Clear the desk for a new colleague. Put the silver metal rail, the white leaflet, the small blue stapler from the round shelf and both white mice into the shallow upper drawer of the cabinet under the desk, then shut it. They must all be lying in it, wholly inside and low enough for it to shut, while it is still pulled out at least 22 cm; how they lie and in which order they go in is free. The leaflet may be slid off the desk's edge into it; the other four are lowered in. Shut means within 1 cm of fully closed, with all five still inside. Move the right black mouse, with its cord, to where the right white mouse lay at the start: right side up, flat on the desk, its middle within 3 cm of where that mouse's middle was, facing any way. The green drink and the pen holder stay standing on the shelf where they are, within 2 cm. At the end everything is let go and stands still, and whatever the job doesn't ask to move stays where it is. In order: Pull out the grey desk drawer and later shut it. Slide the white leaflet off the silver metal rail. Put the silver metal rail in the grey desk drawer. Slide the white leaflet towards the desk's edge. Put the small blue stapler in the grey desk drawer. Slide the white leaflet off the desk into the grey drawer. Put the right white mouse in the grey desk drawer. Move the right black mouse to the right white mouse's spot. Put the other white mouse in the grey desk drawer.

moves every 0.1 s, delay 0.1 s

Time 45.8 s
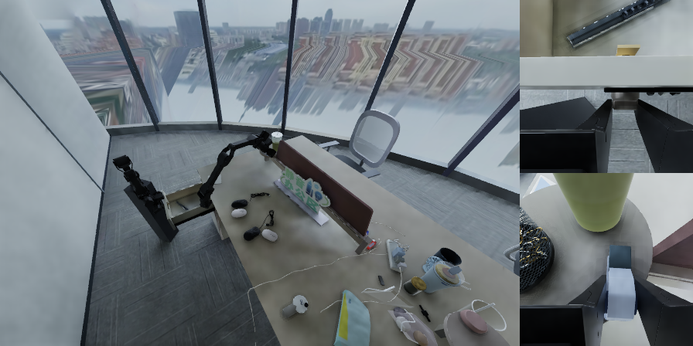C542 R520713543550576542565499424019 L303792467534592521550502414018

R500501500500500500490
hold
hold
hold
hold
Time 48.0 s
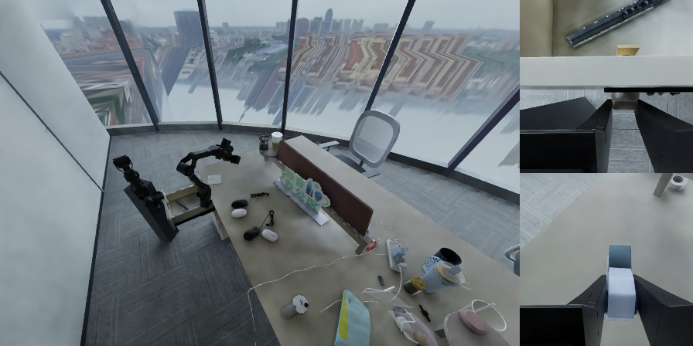C542 R439715519523576561593500464019 L303792467534592521550502414018

R432514489500477500490
R432513490500475500490
R433514489500474500490
R433514489500473500490
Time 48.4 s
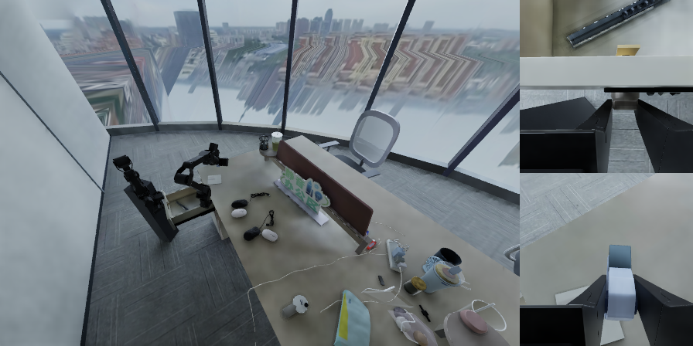C542 R412720515501576565600500498019 L303792467534592521550502414018

R432514489500472500490
R432513489500470500490
R432513488501470500490
R432514488501471500490
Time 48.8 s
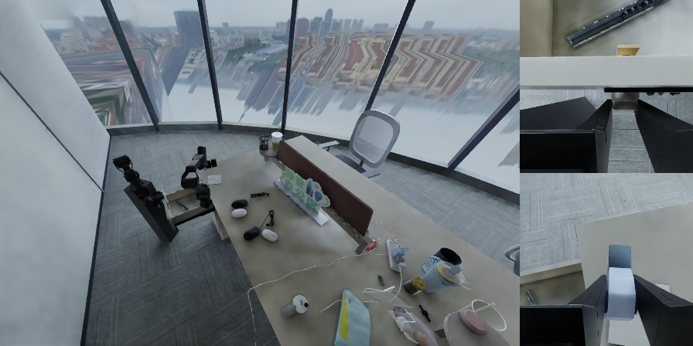C542 R384725511475576560592500539019 L303792467534592521550502414018

R432514488500471500490
R433514488500472500490
R433514488500473500490
R436522489500476500490
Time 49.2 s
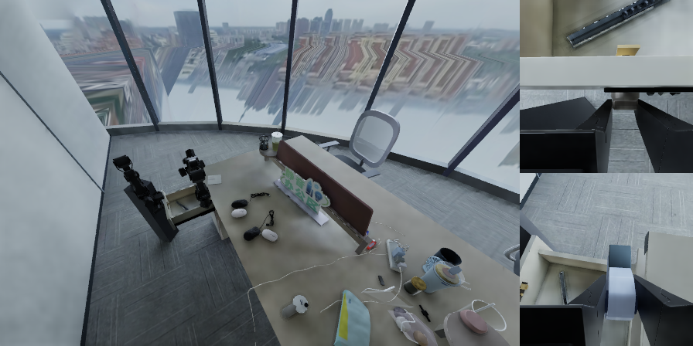C542 R357731507454576545570500571019 L303792467534592521550502414018

R439529491500478501490
R453545492500483501490
R465555494501487501490
R482563496500493500490
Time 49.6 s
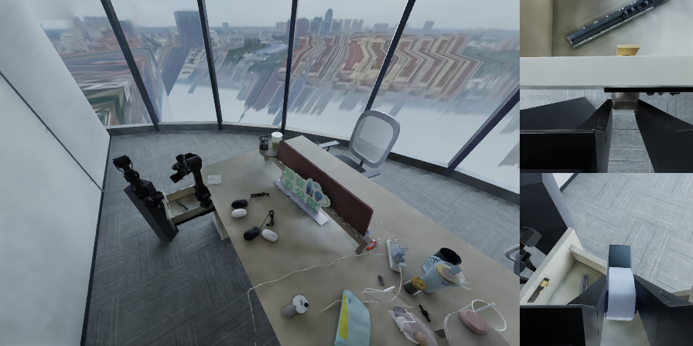C542 R337749503443576532550501586019 L303792467534592521550502414018

R492566498500496500490
R495565497
R494562497501498501490
R490557494
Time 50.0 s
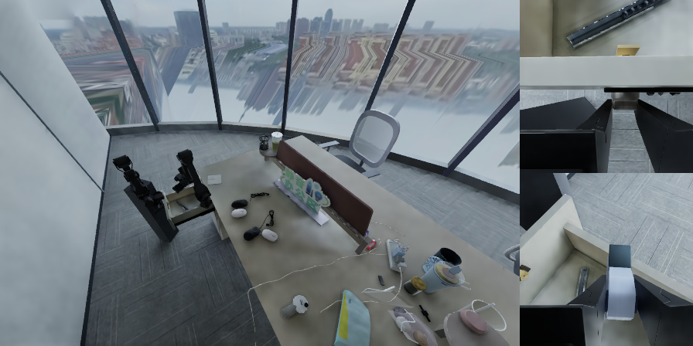C542 R334778501441575530546500589019 L303792467534592521550502414018

R488554493
R484550492
R484549492
R489540494
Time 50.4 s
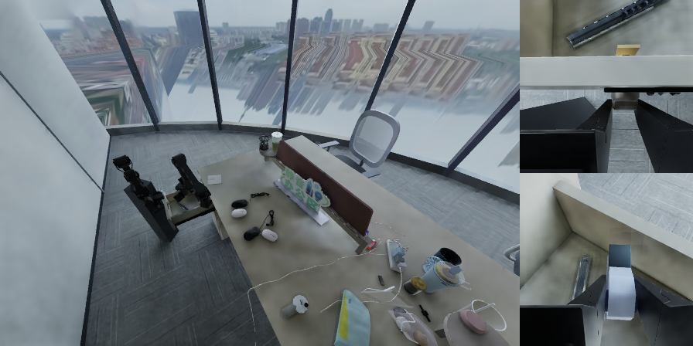C542 R329796498441575530545500589019 L303792467534592521550502414018

R493532496
R498522499
R499514500
R500507501
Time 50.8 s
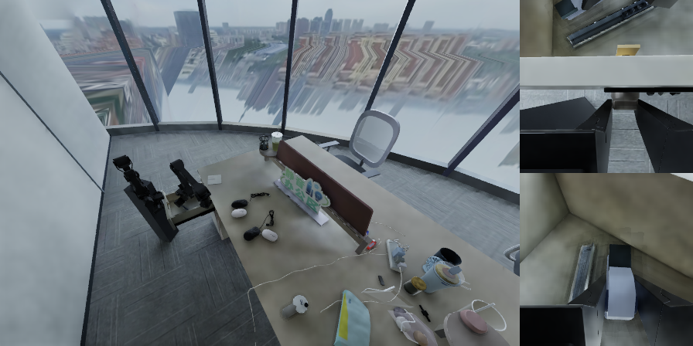C542 R328806497441575530545500589019 L303792467534592521550502414018

R500502500
hold
hold
R500500500500500500520
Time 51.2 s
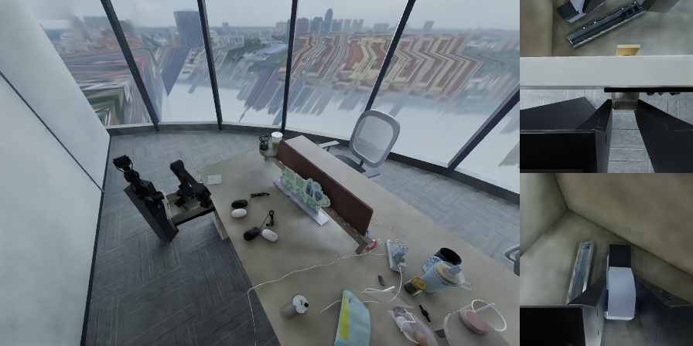C542 R328806497441575530545500589019 L303792467534592521550502414018

R500500500500500500520
R500500500500500500515
hold
hold
